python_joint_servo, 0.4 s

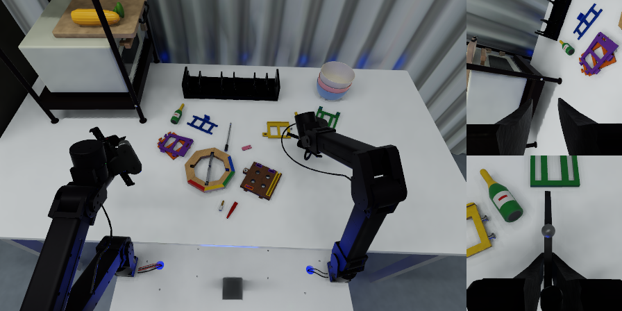R joints 14 106 65 -20 25 33, 432 -277 54, 56 -29 -78, -44 -90 2, 8. L joints 0 34 43 -32 1 69, 262 304 253, 91 -3 -42, -41 -33 -85, 29. Camera -171 4 853, 56 1 -83, 2 -100 1
right.servo_j([0.246, 1.843, 1.139, -0.343, 0.429, 0.577])
right.gripper.move(0.008)
left.servo_j([0.005, 0.593, 0.746, -0.550, 0.014, 1.205])
left.gripper.move(0.029)

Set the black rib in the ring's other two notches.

right.servo_j([0.397, 1.878, 1.312, -0.478, 0.118, 0.157])
right.gripper.move(0.000)
left.servo_j([-0.014, 0.736, 0.816, -0.572, 0.074, 1.185])
left.gripper.move(0.043)
